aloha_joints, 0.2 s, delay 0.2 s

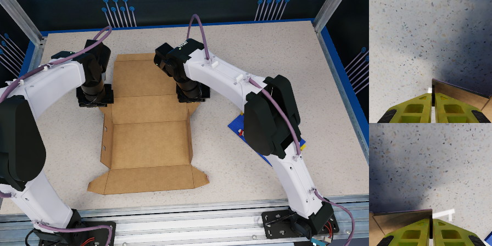R joints 37 138 123 -77 18 45, 387 -54 50, 16 -26 -95, -12 -96 25, 2. L joints -7 112 81 -52 -15 -16, 388 275 52, 17 24 -96, 11 -97 -22, 2. Camera -1 6 696, 42 -1 -91, -5 -100 -1
[-0.129, 1.953, 1.413, -0.911, -0.267, -0.273, 0.02, 0.649, 2.405, 2.145, -1.347, 0.311, 0.790, 0.03]

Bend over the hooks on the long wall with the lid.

[-0.125, 1.950, 1.371, -0.858, -0.265, -0.277, 0.00, 0.651, 2.401, 2.145, -1.348, 0.315, 0.785, 0.00]
